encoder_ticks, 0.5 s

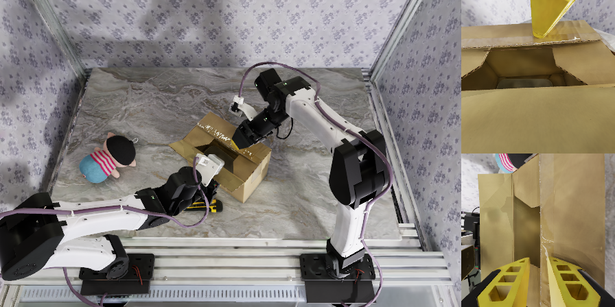R joints 26 109 95 -66 -42 -15, 300 -28 180, -19 66 -73, 63 -49 -60, 19. L joints -59 72 27 16 -16 -8, 233 30 131, 68 -55 -48, -63 -78 -1, 4. Camera -164 -9 923, 51 0 -86, 0 -100 0
2348,3289,3129,1294,1566,1881,19,1381,2867,2352,2227,1870,1956,4

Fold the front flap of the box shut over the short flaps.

2339,3281,3087,1342,1590,1883,14,1381,2867,2352,2227,1870,1956,3
